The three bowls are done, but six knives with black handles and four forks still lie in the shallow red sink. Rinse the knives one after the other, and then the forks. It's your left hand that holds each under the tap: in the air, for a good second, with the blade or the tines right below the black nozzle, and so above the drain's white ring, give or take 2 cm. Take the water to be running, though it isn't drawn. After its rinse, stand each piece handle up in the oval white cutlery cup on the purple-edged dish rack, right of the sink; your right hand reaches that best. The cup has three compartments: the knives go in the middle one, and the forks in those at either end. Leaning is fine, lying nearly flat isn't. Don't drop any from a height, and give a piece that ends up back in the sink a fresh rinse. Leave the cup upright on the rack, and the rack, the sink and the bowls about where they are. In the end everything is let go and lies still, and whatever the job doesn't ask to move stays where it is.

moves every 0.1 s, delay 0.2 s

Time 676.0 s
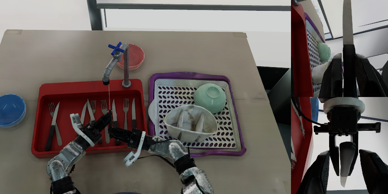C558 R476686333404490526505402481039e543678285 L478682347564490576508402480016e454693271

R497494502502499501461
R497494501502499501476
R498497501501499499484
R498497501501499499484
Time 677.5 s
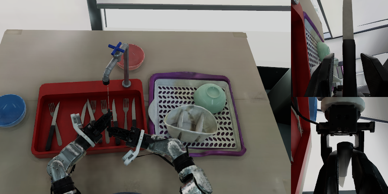C558 R476685333404489525506402479017e542678285 L478682346564489576508402480035e454693271

L498501501
R509494499494501503490
R518488499489502505490
R526481499483504509490 L496504501499500505500
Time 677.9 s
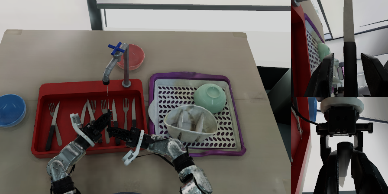C558 R475685333404489525506402479017e542678285 L478682347563490577508402480035e454693271

R527474499482504511490 L493507501498499509500
R527472500481504512490 L490510502496499515500
R527470501481504512490 L491510501496500517500
R527472502480504512490 L489511502496500518500
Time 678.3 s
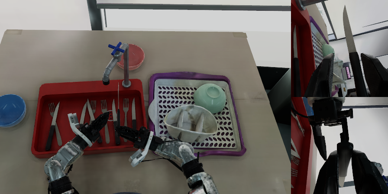C558 R484681333406487532513401499017e548680281 L476684347563495578515403482035e452692271

R527472502479505512490 L489512502497500518500
R527473503479505512490 L488512502497500518500
R526473503479505512490 L487512502496500518500
R525475503479504512490 L488512502496500518500
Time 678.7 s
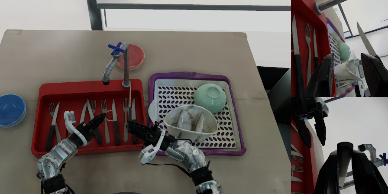C558 R493673333410485541525406522017e554682275 L471688348562512578535407486035e448690272

R525475504479504512490 L487512502496499518500
R524477504479504511490 L486513501496499519500
R524477504479504511490 L485512501497499519500
R524478504478504511490 L484511502497500519500
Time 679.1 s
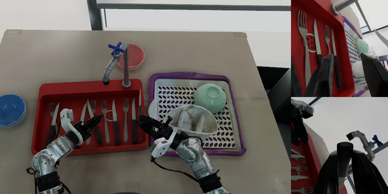C558 R501664334414485549538418542017e559681271 L467692348557529577555417491035e444688274

R524479504478504511490 L483510502497500519500
R525480504478504510490 L482511502498499518500
R526481505478505510490 L481512501498499518500
R528481506478506509490 L481510502499499519492
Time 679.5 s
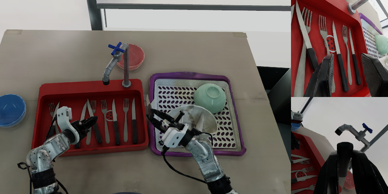C558 R508657335418488556550436559017e564677269 L462696349549543576572431493035e441685275

R529481506478506509490 L481509502499500519492
R532482506479508508490 L483508502499500519495
R534483506479509507490 L483508502499500518500
R537485507479510506490 L485507502499499518500
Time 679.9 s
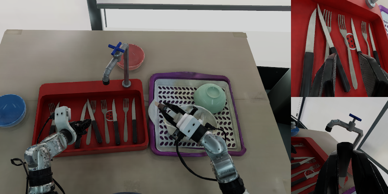C558 R517650337423496564559459569017e568671269 L456700348538555574585448495028e438683275

R540486509479511505490 L485507502499499519500
R545490511479514504490 L487506502499499519500
R545492511480514502490 L487506502498499519500
R533497507486510502490 L491504502499499513500
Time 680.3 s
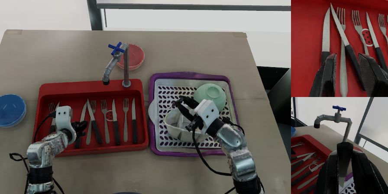C558 R526645339429506570567477570017e572663269 L452703349528563572593464494028e437681276

R529499507488509501490 L492503502499498511500
R527503506489509500490 L492502501499498510500
R529501507490510498490 L493501501499499510500
R526503506491509499490 L495501501499499508500
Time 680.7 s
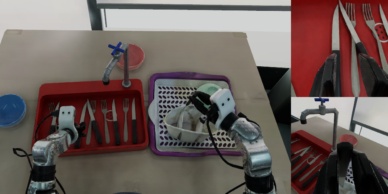C558 R537643341437518576575490565017e573656270 L450706349518569571598481494028e437680277

R519503504494507499490 L495500502500499506500
R518503504495506499490 L496499502500499505500
R517502503496505498490 L496499502500499505500
R518501504496506498490 L495499502500498505500
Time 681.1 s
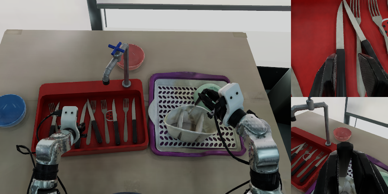C558 R543642343444527578580495559017e573651270 L449707348511572569599491494028e438680278

R518502503496506498490 L496500501500498505500
R517502503496506498490 L496499501500498505500
R517501503497506498490 L496498502500499505500e498496502
R515501503497505499490 L496498502500499503500e497495501
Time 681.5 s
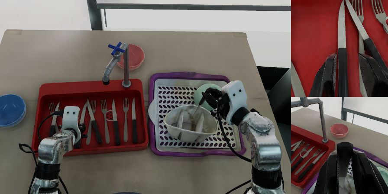C558 R547643344447531579582496556017e572648271 L449708348507573568600496495028e438680278

R512501502498504499490 L497498502
R510501501499503500490 L499498502
R508501500 L497496502
R508499500 L497496502
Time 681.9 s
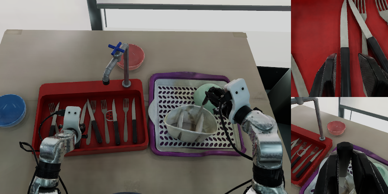C558 R549643345450533580584496554017e572647271 L448708348503574568600500495028e438679278

R507497500 L498497501
R507498500
R506498501
R504499501
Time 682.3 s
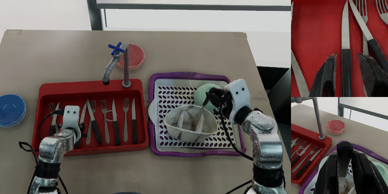C558 R549643345450534580584496554017e572647271 L448708349503573568600500496028e438679279

R503500500
hold
hold
hold
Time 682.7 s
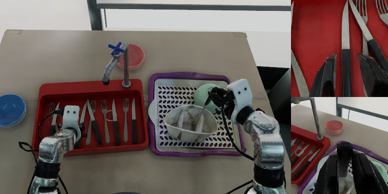C558 R551643345452534581585496552017e572647271 L448707349503573568600500496028e438679279

hold
R500510504497503500490 L500508500
R502519507493506501490 L500516500500501501500
R503532511488508503490 L500522501
R505540513485509504490 L500524501
R505532511488508503490 L500518501
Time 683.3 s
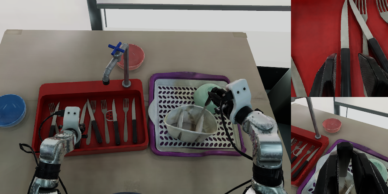C558 R551646346455537581587499549017e572648272 L448710349504573568600499496028e438680278

R507531512488508503490 L500514500
R508534514486508504490 L500511500
R507533513486506504490 L500510500
R510535513485506504490 L501507500
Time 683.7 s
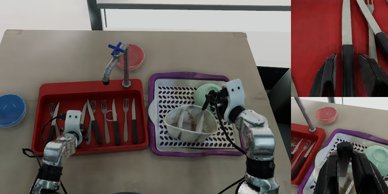C558 R553655350460545580591508541017e570650275 L448715349503573569600500495028e438681277

R510536513485506505490 L500504499
R509534513486505505490 L501503499
R509528510488504503490 L500503499
R507518505493502500522 L500503499499501500472
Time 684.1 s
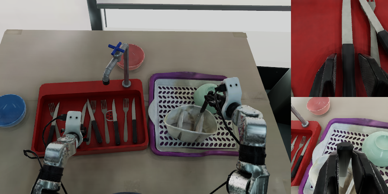C558 R556667356463556574593522531017e565649282 L448717349503572569600500496028e438682276

R504511501496501499522 L500503499499501500472
R501504499499500499518 L499503499499500501485
R499502500 L499503499499500501485
R498502500 L499502498499500501485
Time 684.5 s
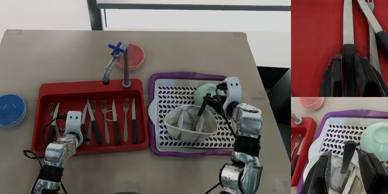C558 R558672358464560571593526526036e561647285 L448717349504572569600499495016e438682276

R497500500 L500502498
R497500500 L499502498
R498495492503496497500 L500493498499500493490
R498490483507494495500 L501484498500499486490
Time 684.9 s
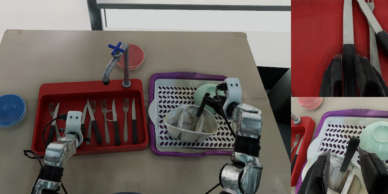C558 R559673357464560571593525525037e562648284 L448717349504572569600500495016e438682276

R493483478513490493500 L504475499501498479490
R483477478518487493500 L508466503504498475490
R479476481521487492500 L511464504505499474490
R477475484523487492500 L512464504505499474490
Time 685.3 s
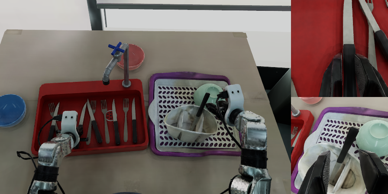C558 R560673352465560572594518530037e567651279 L448715348510573567599490497016e437681276

R476476487524488492500 L514466505505499474490
R477478488524489491500 L515467505505499474490
R477480490524490491500 L519470504505499473490
R478481491524491490500 L522472503506499473490
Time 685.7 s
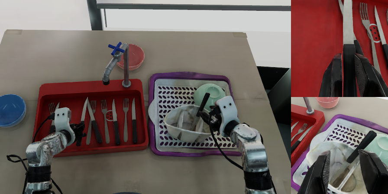C558 R552671344458547578588498548037e574658267 L451706348530566569591460499016e436680276

R478485491523491490500 L522475502506499474490
R478487492523491490500 L521477502506499474490
R478489492523492490500 L521474502507499475490
R478491492523492490500 L521474502508499474490
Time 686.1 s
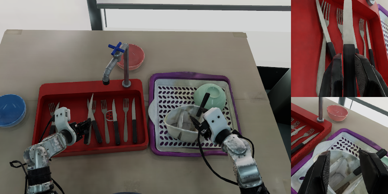C558 R545668341453535581581480556037e575662261 L458701348545554571578438499016e438682275

R478493492522492489500 L521473501508499474490
R477497493521492489500 L520472502509499474490
R477500492521492489500 L520470501510499475490
R477501492521492489500 L518471500510499475490
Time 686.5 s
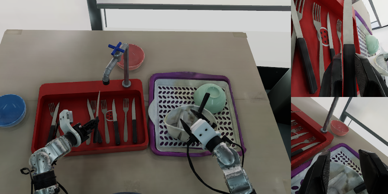C558 R535667338446518582570454555037e574668257 L466696347558534574555416496016e442687273

R477502492520492489500 L518470500510500475490
R476503492520492489500 L517470500510500475490
R477506493520492489500 L516472499510500477490
R477507493520492490500 L515474498509499478490
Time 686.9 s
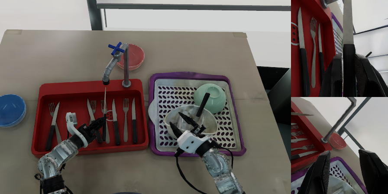C558 R528667336440506580559436550037e573672256 L473691347563514576533406490016e447691272

R476509493519491490500 L508479499508499485490
R476510493519491490500 L503484500505499492490
R476511494518490489500 L499489501504499497490
R476513494518490490500 L499490501503500498490
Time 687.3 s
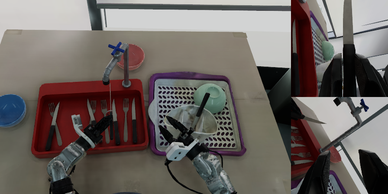C558 R518668333431494572544418536037e569677258 L478685346564493576510402483016e453693270

R476515495518490490500 L500491501503500498490
R475517495518489491500 L500491500503500498490
R475520496517489490500 L501492500502500498490
R475521496516488491500 L501494500
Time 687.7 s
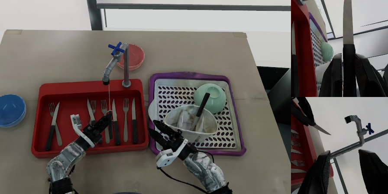C558 R510671332422488562531407522037e566679262 L478685346564492577510402482016e452693270

R474523497516488491500 L501497500
R472523498516488491500
R468524500515488491500
R466523501514489491500
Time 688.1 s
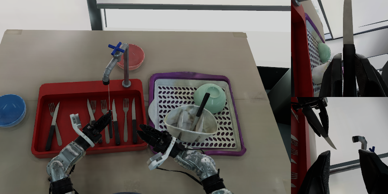C558 R500676331413485547519402503037e561680270 L478683346563490577508402480016e452693270

R476518500509493493500
R479513501507495495500
R480508502505496497500
R477504504505496498500
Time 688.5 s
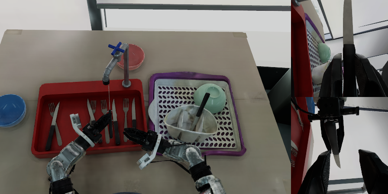C558 R489682331406487532509401487037e553679279 L478682346563490577508402480016e452693270

R482505504504498499500
R488503503
R490502502
R491499503501500501500
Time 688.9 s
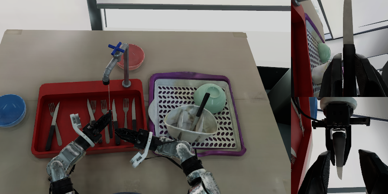C558 R482685332404489526506402481037e547678283 L478682346563490577508402480016e452693270

R490497502
R491497503
R491497502
R490498502500499501500
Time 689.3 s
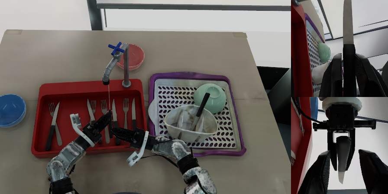C558 R479685332404489525505402479037e545678285 L478682346563490577508402480016e452693270

R493498502
R495498501
R498499500
R498498499500500501463
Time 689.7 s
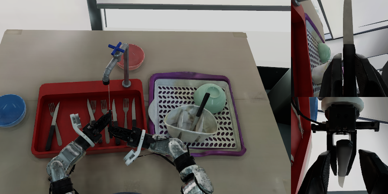C558 R476685333404490525505402479037e543677286 L478682346563490577508402480016e452693270

R498497499500500501463
R498497499500500502476
R498498499499500502484
R498498499499500502484
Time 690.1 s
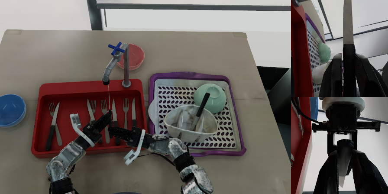C558 R476685333404490525505402479017e543677286 L478683347563490577508402480016e452693270

R499498499500500501484
R499498499
R499498499
R499498499
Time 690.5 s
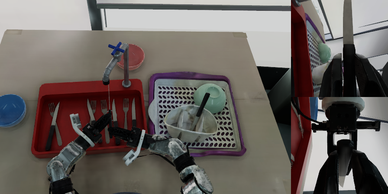C558 R476685334404490525505402479017e543677286 L478683347563490577508402480016e452693270

hold
hold
hold
hold
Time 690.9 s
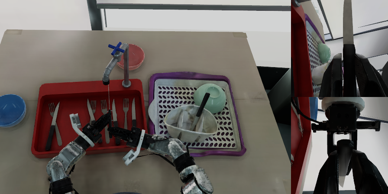C558 R476685334404490525505402479017e543677285 L478682347563490577508402480016e452693270

L501500500500500500521
L501500500500500500521
L500501501500500500517
R503502503 L498501501
R503502503 L498501501
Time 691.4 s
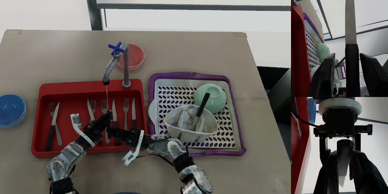C558 R475684332404488524507402479017e542677285 L478682346563489577507402480033e453693270

R502502503 L499502501
R502502502
R510496501494502502490
R517490499489502505490
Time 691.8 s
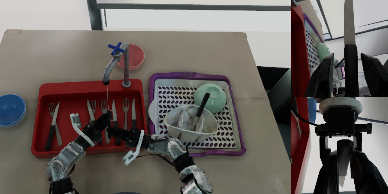C558 R476685333404489524506402479017e543678285 L478682347563489577508402480035e453693270

R524481498484503509490 L500503501499499505500
R524476497482503511490 L501507501498498510500
R525473498480504512490 L501510502497498515500
R524472499480503512490 L502511503496497517500
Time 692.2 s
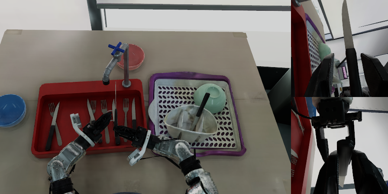C558 R482682334406488531510401492017e547679283 L478683347563492577511402481035e452693270

R523471500480503512490 L502513503496497518500
R523473501480503512490 L503511503496497518500
R522473501480504512490 L502511503496498519500
R521474502480503511490 L501511503496498519500
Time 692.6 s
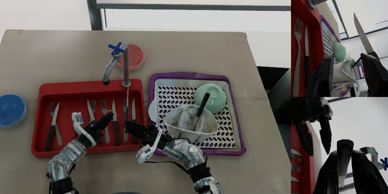C558 R490675334409486539521404516017e553681277 L478687348561508579530406486035e452693271

R521475503479503511490 L502512503496498519500
R520476503479503511490 L502513503496497518500
R519479503478503511490 L502512503496497518500
R518479503479503511490 L502512503496497518500
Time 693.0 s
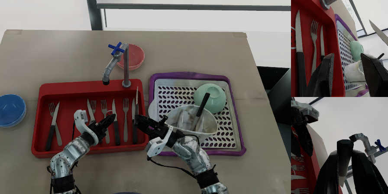C558 R498666335413486547534413537017e557680274 L479691349555525580550414492035e452692272

R519479504479503511490 L502511503496497518500
R519479504479503510490 L503511503495498519500
R520481505478503510490 L503511503495498519500
R520481505478504509490 L502512503495498519500
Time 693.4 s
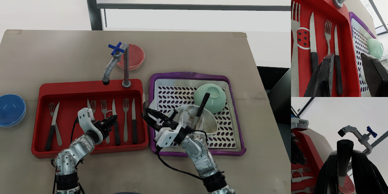C558 R504659337417488554546430555017e561678272 L479695350546540580568426498035e454691274

R522481505479505509490 L502514502495497518492
R524482506479506508490 L502512503495497518492
R526484506479507507490 L502511503495497518500
R528485507478508507490 L500511503494497519500
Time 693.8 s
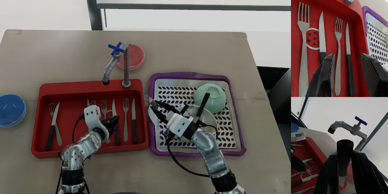C558 R510653339420493560554448566017e565674272 L480698351536551578580440503033e455689277

R531487507478509505490 L500512501494497519500
R534489508478510505490 L500512501494497519500
R539493510478512503490 L500512501495497519500
R540495510479512502490 L499511501495497519500
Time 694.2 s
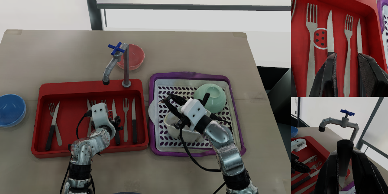C558 R520646341427505568564472572017e568665274 L481701352519563575592461509028e459686281

R529499507486509501490 L499508500497498513500
R526502506488508500490 L498505501497498511500
R524504505489508499490 L499504501498498510500
R526501506489509499490 L499504501498498510500
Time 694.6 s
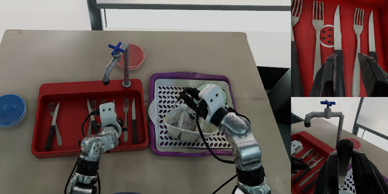C558 R530642344434517573572486568017e570657275 L481705352506569572597479512028e462684283

R523503505490507499490 L500504500498498508500
R519505504492506499490 L499502501498498507500
R518505504494506498490 L500501501499499506500
R516504504495505498490 L499501501499499506500
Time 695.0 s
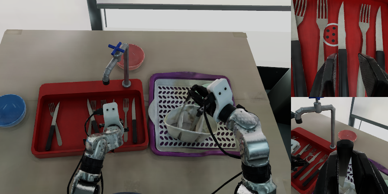C558 R537642345440527576577494563017e570651275 L481706352497572569598490514028e464683284

R516502504496505498490 L499501500500499505500
R516504504495505498490 L500500500500499505500
R515504503495505498490 L500500501500499505500
R513503503497504498490 L500500501499499504500
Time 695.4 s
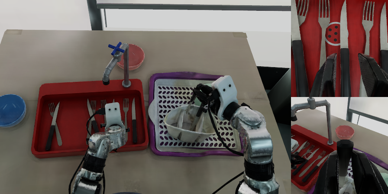C558 R540642346443531576579496561017e570648275 L481707352492573568599496515028e465682285

R510503502498503499490
R508503502499503499490
R506501501 L500498501
R506501501 L501498501
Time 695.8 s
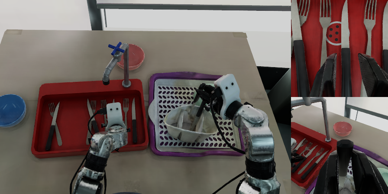C558 R542643347445535576581497559017e570647276 L481708352490573567599499516028e465681285

R505500501 L501498500
R504500501
R503500501
R502500500
